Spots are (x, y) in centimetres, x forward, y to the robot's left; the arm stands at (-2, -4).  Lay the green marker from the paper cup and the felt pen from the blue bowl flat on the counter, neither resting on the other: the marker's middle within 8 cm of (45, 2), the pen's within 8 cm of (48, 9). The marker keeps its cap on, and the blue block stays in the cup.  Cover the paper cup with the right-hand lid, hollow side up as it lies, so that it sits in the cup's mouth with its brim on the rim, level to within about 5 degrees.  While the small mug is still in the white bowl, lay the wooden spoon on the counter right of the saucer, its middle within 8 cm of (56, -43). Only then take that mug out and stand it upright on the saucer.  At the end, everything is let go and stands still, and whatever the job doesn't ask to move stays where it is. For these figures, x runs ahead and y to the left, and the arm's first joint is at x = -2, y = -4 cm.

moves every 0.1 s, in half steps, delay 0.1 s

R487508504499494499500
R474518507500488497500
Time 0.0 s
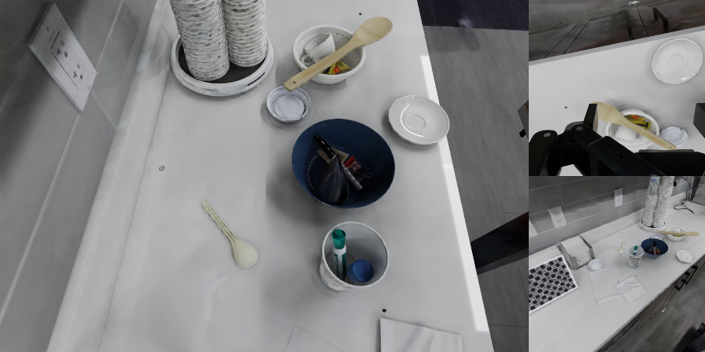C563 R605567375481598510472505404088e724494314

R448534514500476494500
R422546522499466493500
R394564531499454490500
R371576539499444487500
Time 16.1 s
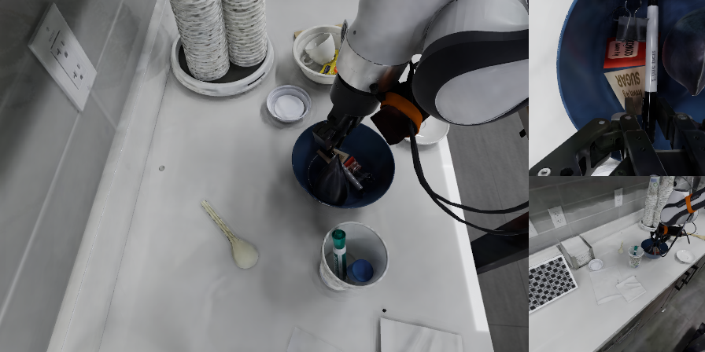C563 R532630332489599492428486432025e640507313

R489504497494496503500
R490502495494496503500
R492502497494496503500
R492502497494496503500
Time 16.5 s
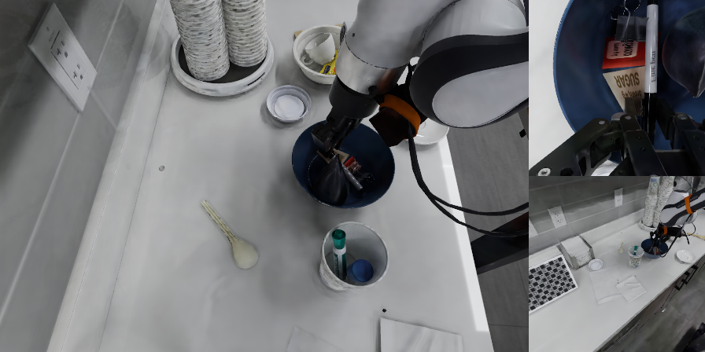C563 R532631332489599491428486432025e639507314

R493502498494498503474
R494502500496500501474
R497502500497500500477
R499500499500500500487
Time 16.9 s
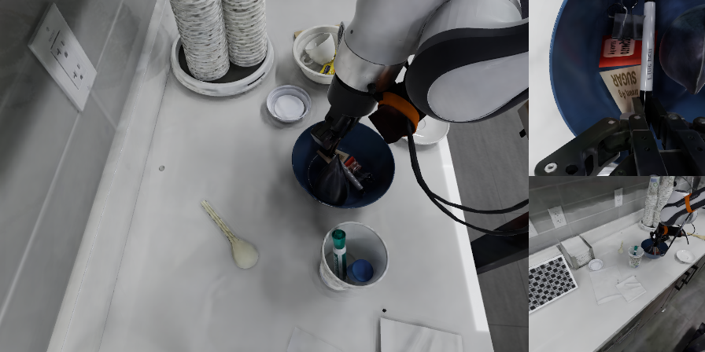C563 R531631332488599489429483432011e639507315

R500500497500500500490
R501500499500500500490
R501500499500500500490
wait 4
R504484502
R506468503
R508438506
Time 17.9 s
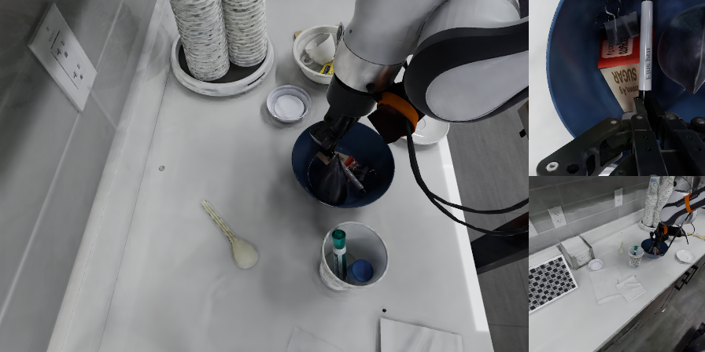C563 R530631331487599488429483432010e639507315

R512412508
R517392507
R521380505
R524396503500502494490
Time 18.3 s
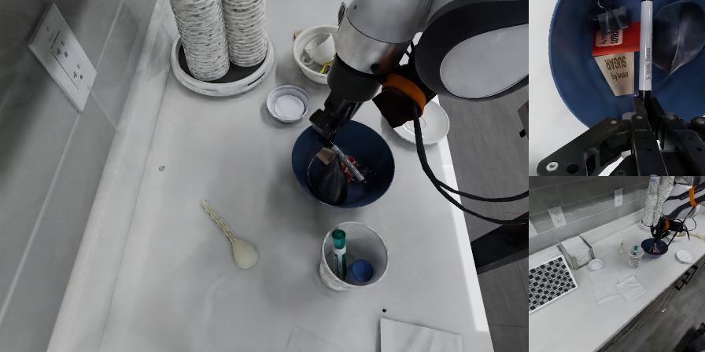C563 R529621332485598488430481431010e642505316

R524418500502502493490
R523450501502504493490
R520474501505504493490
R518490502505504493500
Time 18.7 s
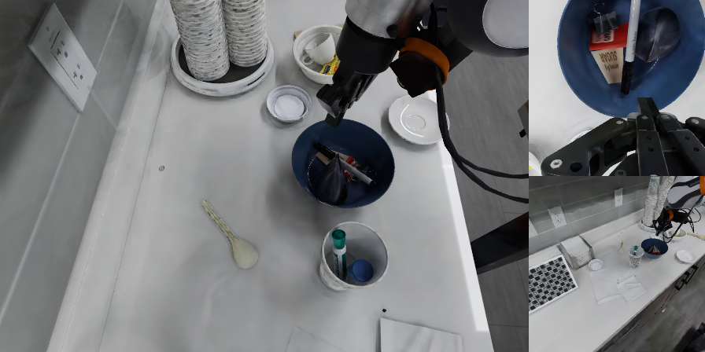C563 R529610332485598486431480431001e647501317

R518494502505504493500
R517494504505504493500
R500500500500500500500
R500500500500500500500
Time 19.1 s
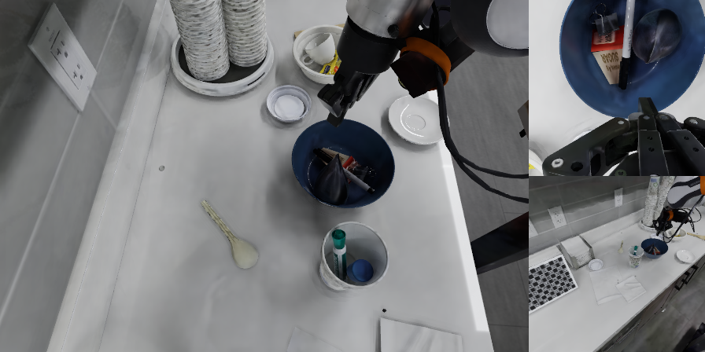C563 R530610332486598487430481431000e648501316

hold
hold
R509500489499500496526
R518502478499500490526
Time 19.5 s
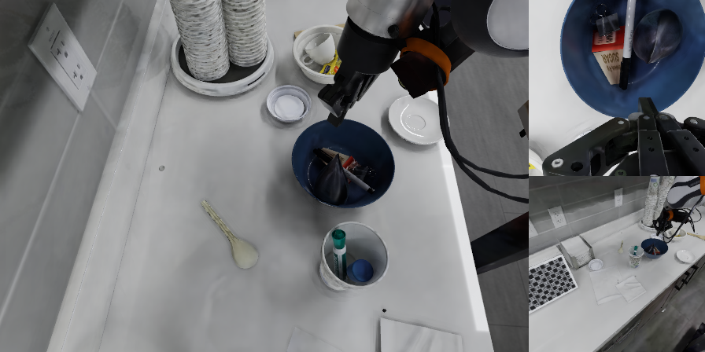C563 R530610332486598487430481431002e648501316

R535504458500500479523
R547502442501500472514
R552500435502502469505
R553500433500502467500
